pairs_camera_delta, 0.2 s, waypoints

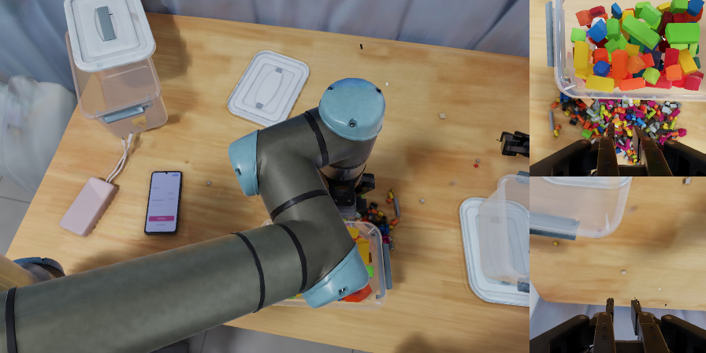R 508 -79 695, 3 -36 93, -100 -3 2, 22. L 137 40 679, 11 39 91, -99 0 12, 23. Camera 804, 0 -41 -91

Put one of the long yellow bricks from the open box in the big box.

R: position x=+0 y=+1 z=+0 rotation rx=-0.1 ry=-0.1 rz=+0.1 grip=+1 | L: position x=+50 y=+77 z=-24 rotation rx=-1.0 ry=+2.4 rz=+3.3 grip=+1
